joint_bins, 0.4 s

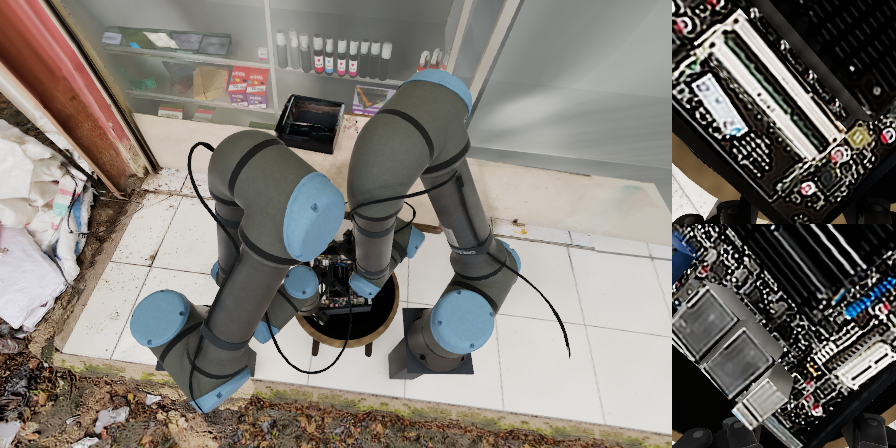R joints -36 -126 -149 5 92 -88, 285 -128 -135, -4 3 -100, 62 79 0, 58. L joints -133 -130 -157 18 91 -5, 106 26 -134, 4 -3 -100, -62 -78 0, 58. Camera -173 -46 968, 47 0 -89, 1 -100 1

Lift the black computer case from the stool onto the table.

130 129 127 128 128 130 168 128 129 129 126 128 128 168
